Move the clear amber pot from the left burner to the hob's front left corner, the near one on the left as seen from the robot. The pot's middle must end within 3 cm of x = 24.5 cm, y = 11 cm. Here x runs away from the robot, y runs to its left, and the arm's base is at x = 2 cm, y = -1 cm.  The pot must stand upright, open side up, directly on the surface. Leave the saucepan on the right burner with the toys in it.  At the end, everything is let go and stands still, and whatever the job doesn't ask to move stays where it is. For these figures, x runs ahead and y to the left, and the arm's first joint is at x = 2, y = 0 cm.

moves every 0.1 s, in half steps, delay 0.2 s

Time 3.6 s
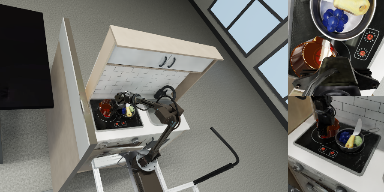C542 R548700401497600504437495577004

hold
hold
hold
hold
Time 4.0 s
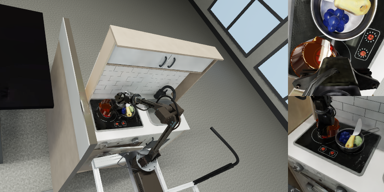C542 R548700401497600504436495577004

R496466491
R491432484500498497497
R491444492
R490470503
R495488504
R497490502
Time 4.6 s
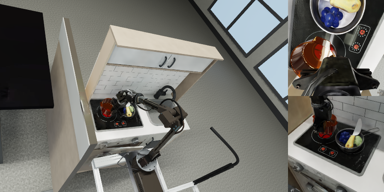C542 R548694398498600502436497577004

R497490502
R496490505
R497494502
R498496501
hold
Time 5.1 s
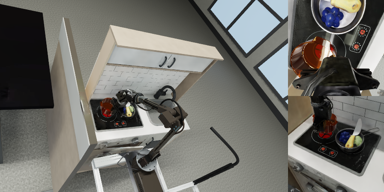C542 R548694399498600503436497577004

hold
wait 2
R502498473
R504496446
R505498428
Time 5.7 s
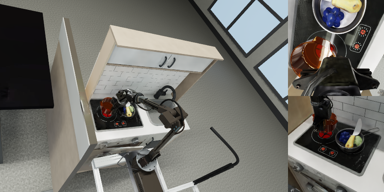C542 R547692398498600504437495577004

R508504428
R507510434498500501497
R504514446
R503512458
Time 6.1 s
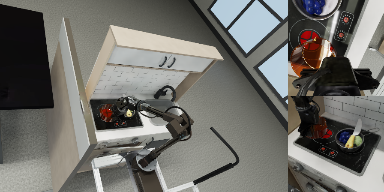C542 R549692384499600503437497577004

R503518470
R501524482
R502526486
R503522488
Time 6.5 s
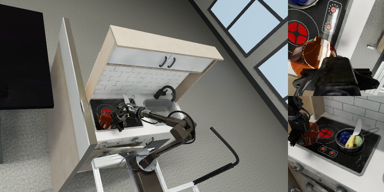C542 R549695378497600503437496577004

R503520490
R503520490
R503518490
R504518495
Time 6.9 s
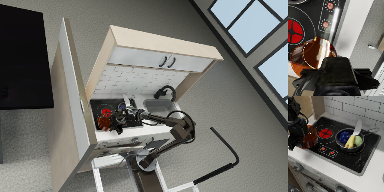C542 R549698376497600503437495577004

R503520498
R503516498
R503510498499500498527
R502508499500500500527
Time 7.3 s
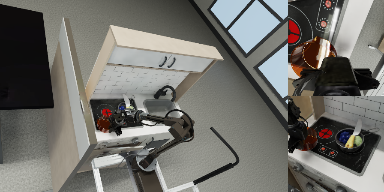C542 R549700376497600503436496577004

R502508499500500500520
R503508498
R502504499
hold
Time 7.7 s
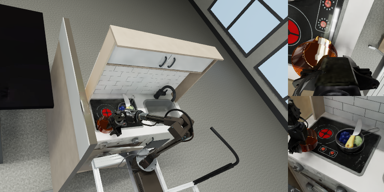C542 R549700376497600503437495577029

hold
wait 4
R502472499500500500516
R500442500500500500516
R501410494501500502520
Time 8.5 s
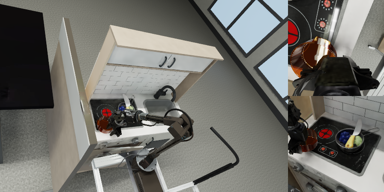C542 R550700375498600502436497577036

R498394491504500505512
R498430494504500505507
R497472500
R502494499
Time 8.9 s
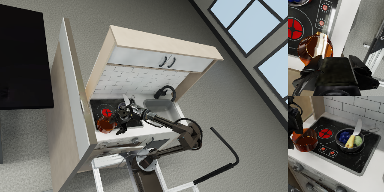C542 R550685373497600503436496577055

R500496500
hold
R502496499
hold
hold
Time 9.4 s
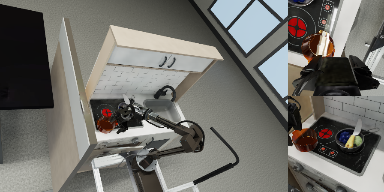C542 R551684373498600502436497577055

hold
hold
hold
hold
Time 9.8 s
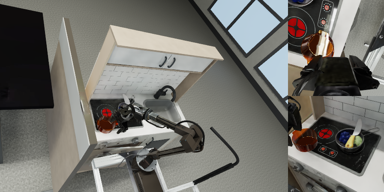C542 R551684373498600502436497577055

hold
hold
hold
hold
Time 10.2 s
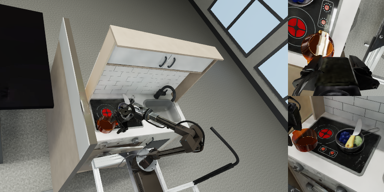C542 R551684373498600502436497577055

hold
hold
hold
hold
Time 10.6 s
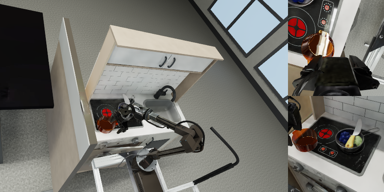C542 R551684373498600502436497577055

done
